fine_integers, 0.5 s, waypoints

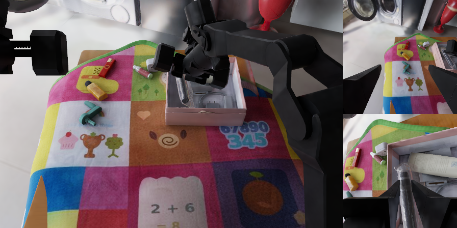R 516 -61 74, 48 28 -83, -7 -93 -36, 16. L 355 219 279, 75 -4 -66, -5 -100 0, 86. Camera -18 -5 572, 63 -3 -78, -5 -100 0
51592,-6061,7409,-27124,2266,-6825,1623,35544,21943,27863,28398,-634,12860,8600

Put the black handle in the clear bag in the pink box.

51647,-6014,5120,-27120,2191,-6554,0,35545,21943,27864,28394,-652,12877,8600
